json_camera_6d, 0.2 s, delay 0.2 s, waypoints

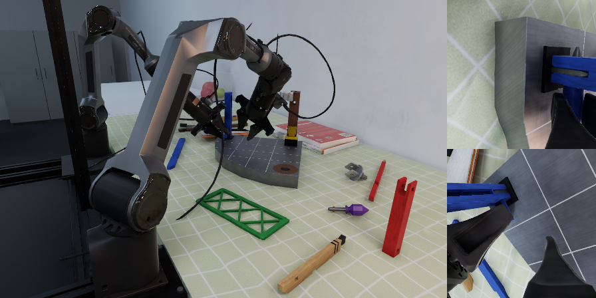R 67 -51 868, -26 61 75, 59 71 -38, 36. L 2 -50 955, 72 63 29, 68 -59 -43, 15. Camera 337, 0 -94 -34
{"right": {"position": [0.067, -0.051, 0.868], "rotation": [0.766, -0.345, 0.542, 0.589, 0.713, -0.379], "gripper": 0.036}, "left": {"position": [0.002, -0.050, 0.955], "rotation": [0.097, -0.509, 0.855, 0.683, -0.591, -0.429], "gripper": 0.015}}

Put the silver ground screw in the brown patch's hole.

{"right": {"position": [0.118, -0.045, 0.842], "rotation": [0.877, -0.329, 0.350, 0.475, 0.705, -0.527], "gripper": 0.043}, "left": {"position": [0.002, -0.048, 0.953], "rotation": [0.092, -0.511, 0.855, 0.682, -0.593, -0.428], "gripper": 0.023}}
